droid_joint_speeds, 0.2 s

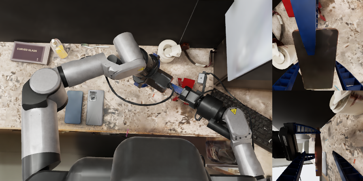R joints 2 -35 14 -93 62 -44 70, 364 -100 144, 54 81 -24, 1 -29 -96, 66. L joints -78 30 -73 -78 -98 -64 -29, 398 -45 134, 1 -30 -96, -84 52 -17, 80. Camera 133 9 1164, 19 1 -98, 3 -100 0

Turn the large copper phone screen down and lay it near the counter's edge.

[0.00, 0.00, 0.00, 0.00, 0.00, 0.00, 0.00, 0.76, 0.00, 0.00, 0.00, 0.00, 0.00, 0.01, 0.00, 0.42]
